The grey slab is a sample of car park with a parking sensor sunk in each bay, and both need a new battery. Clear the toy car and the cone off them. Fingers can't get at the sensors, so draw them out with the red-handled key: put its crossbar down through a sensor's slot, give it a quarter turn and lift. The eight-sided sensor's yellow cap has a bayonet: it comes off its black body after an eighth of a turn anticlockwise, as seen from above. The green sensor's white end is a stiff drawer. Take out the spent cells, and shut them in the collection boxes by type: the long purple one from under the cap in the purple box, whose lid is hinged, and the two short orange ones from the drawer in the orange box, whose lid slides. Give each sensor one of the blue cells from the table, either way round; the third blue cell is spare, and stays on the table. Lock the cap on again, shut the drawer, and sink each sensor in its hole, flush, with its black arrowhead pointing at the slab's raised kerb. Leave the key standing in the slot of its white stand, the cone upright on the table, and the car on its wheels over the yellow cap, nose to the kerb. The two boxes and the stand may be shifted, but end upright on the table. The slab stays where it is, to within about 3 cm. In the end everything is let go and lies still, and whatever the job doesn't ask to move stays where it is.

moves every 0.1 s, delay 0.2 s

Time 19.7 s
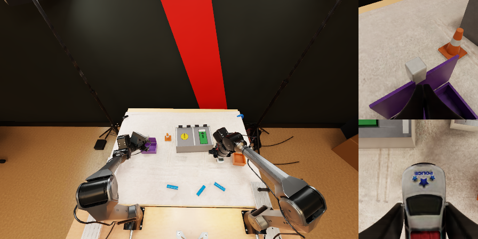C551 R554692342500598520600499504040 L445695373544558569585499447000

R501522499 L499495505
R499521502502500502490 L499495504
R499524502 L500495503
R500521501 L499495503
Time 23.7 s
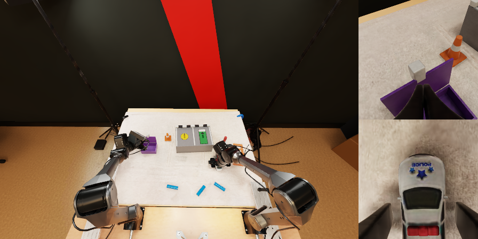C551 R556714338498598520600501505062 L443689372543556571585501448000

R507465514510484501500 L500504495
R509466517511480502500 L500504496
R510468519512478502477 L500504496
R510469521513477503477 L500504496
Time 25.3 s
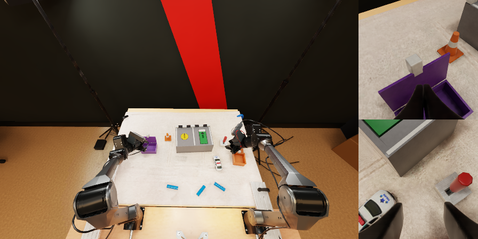C551 R571690360452580536562502578040 L443690370544557570585500447000

R515496523506477510500
R515497521506477510500
R513499518505477510500
R511500515504479510500
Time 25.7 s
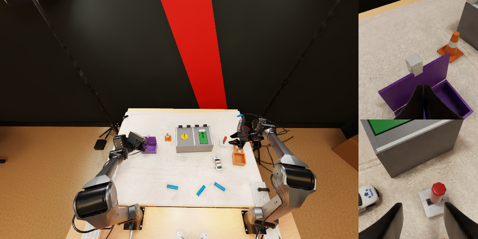C551 R577690368436572527541501591040 L443690370544557570585500447000

R508500510503484508500
R505501506502487507500
R504502504502489506500
R503502504502489506500
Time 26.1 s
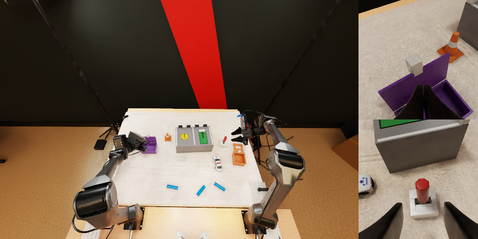C551 R581692373425565515520501598040 L443690370544557570585500447000

R502500502501493505500
R500499501501496503500
R497500501501498502500
R497499502
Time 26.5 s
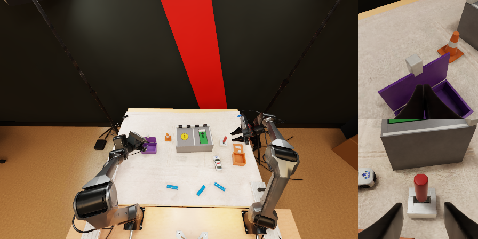C551 R581694374421561507510501600040 L443690370544557570585500447000

R496499502
R495499502
R496499502
R496499502
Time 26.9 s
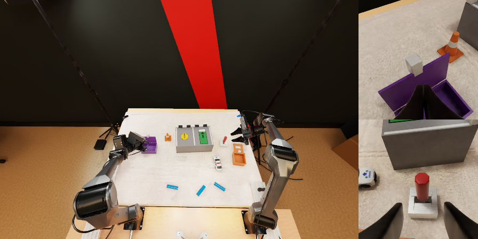C551 R581695374421560507509501600040 L443690370544557570585500447000

R496499501
R496499501
R496499501
R497499501
R497499500
hold
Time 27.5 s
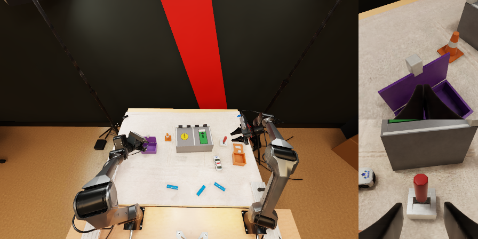C551 R581695374420560507509500600040 L443690370544557570585500447000

hold
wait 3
R493504500
R488508500499500501500
R488508500
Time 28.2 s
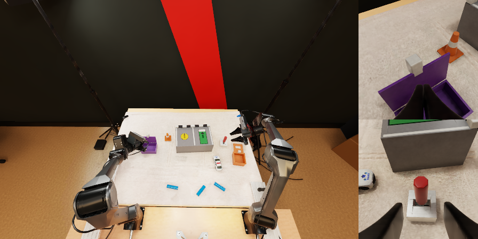C551 R580695374420559507509500600040 L443690370544557570585500447000

R488506501
R491505501
R492505501
R493503501
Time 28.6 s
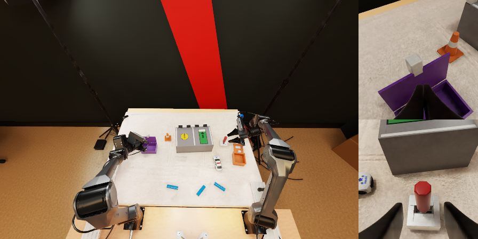C551 R576698374419559506508501600040 L443690370544557570585500447000

R493502502501501500500
R493501502
R495499502
R496497502
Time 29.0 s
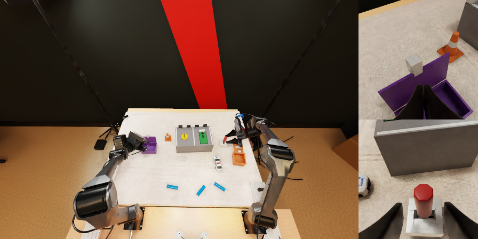C551 R574701374419559506509502600040 L443690370544557570585500447000

R497497501
R498496501
R499495501
R500494501
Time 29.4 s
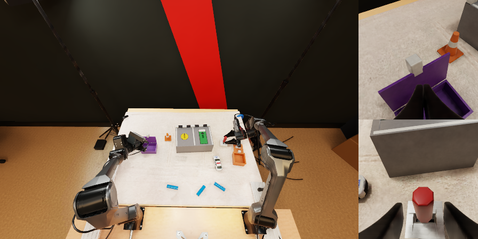C551 R572702374419559506509503600040 L443690370544557570585500447000

R500494501
R500494501
R500495501
R500497501
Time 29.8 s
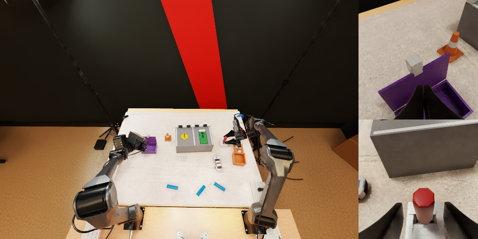C551 R572702374419559506509502600040 L443690370544557570585500447000

hold
hold
hold
R500500500500501500460
R500500500500501500460
